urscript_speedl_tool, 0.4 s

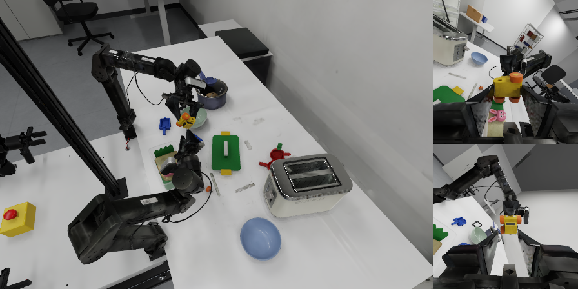R -105 551 487, -22 -22 95, 56 -83 -7, 38. L -108 534 550, 17 24 -96, -80 -53 -28, 54. Camera 798, 0 78 63, 100 0 0

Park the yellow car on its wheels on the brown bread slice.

speedl(in_tool([0.000, 0.002, 0.000, 0.00, 0.00, -0.01]), a=5) # right
rq_move(143) # right
speedl(in_tool([0.000, 0.000, 0.000, -0.01, 0.00, 0.00]), a=5) # left
rq_move(215) # left
